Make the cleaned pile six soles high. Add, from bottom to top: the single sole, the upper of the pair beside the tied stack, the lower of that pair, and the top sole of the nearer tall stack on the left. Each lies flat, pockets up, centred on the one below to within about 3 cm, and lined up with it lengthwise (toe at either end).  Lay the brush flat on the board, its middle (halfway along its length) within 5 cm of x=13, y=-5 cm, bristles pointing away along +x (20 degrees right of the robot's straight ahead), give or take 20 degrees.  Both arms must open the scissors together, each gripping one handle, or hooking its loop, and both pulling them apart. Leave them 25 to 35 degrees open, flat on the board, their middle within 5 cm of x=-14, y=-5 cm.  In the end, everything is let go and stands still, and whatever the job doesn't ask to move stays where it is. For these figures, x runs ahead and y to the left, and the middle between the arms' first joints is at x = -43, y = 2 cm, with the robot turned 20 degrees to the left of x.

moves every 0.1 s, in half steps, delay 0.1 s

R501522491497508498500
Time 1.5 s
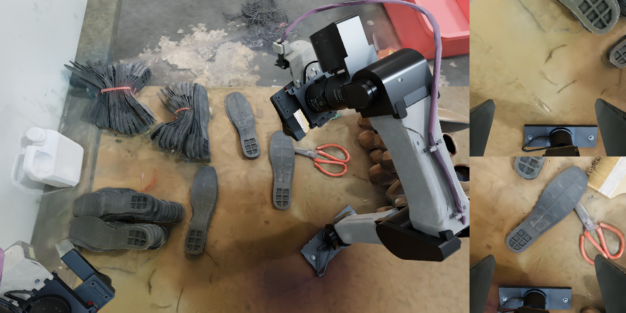C571 R537632317466587536577503564087 L432634230471590533576501565087

R501544484492516497500
R503564473491524496500
R505564467492530497500
R506560466494534498500
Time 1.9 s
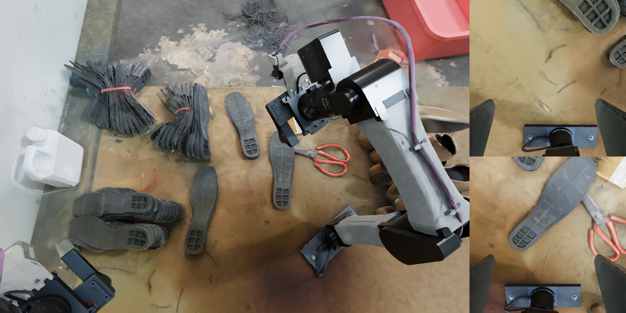C571 R536642315471590532581505559087 L432634230471590533576501565087

R508562467495536497500
R506566468493536496500
R506566468493536496500
R505566470495538497500
